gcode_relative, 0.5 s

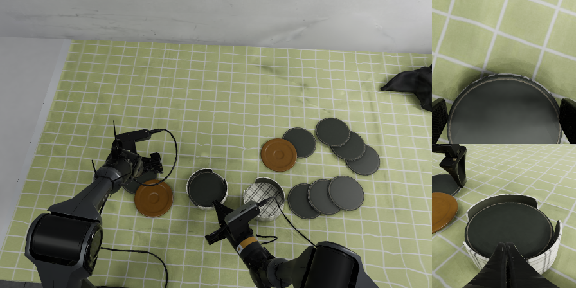R 255 44 45, 77 55 -32, 57 -82 -2, 0. L 356 278 21, 30 10 -95, 29 -96 -1, 96. Camera 17 44 931, 43 1 -90, 5 -100 1

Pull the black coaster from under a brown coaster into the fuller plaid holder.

T2 G91 G1 X24.6 Y6.6 Z21.8 A0.3 B-0.8 C-2.6 S90.2
